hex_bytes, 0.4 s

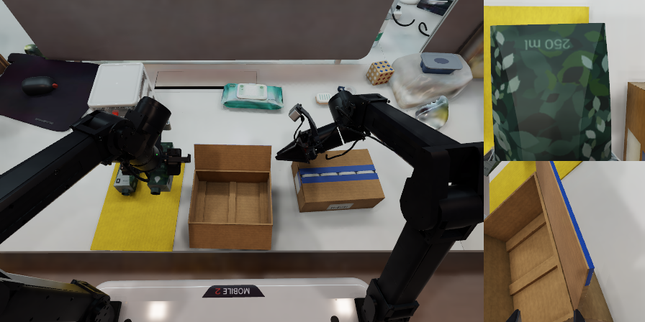R 104 575 353, -88 47 -11, 24 61 75, 29. L -198 573 314, -2 95 30, 100 2 1, 52. Camera 704, 0 86 50, 100 -1 0

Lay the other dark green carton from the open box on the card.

79C7387D55DE8378DBA9B8CB6D59C97FB7EE7F3DE6
